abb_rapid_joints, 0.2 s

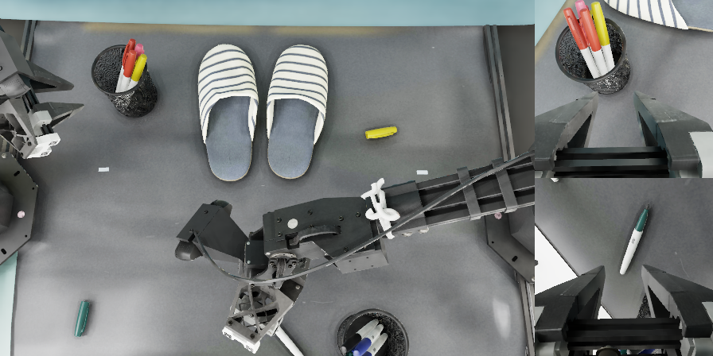R joints 11 20 0 20 63 32, -149 -17 111, -32 8 -94, 82 -48 -32, 32. L joints 37 -51 69 2 26 10, 147 278 150, 44 -56 -70, -86 -49 -15, 30. Camera -159 -21 784, 28 1 -96, 2 -100 -1
T_ROB_R: MoveAbsJ [11.0,19.7,-0.1,19.7,63.3,32.4], vmax, fine, tool0;
T_ROB_R: g_MoveTo 31.7;
T_ROB_L: MoveAbsJ [37.4,-50.8,68.6,1.6,26.4,9.8], vmax, fine, tool0;
T_ROB_L: g_MoveTo 29.7;

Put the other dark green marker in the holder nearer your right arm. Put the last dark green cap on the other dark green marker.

T_ROB_R: g_MoveTo 31.8;
T_ROB_L: MoveAbsJ [31.7,-54.0,65.8,1.4,36.8,13.9], vmax, fine, tool0;
T_ROB_L: g_MoveTo 32.3;
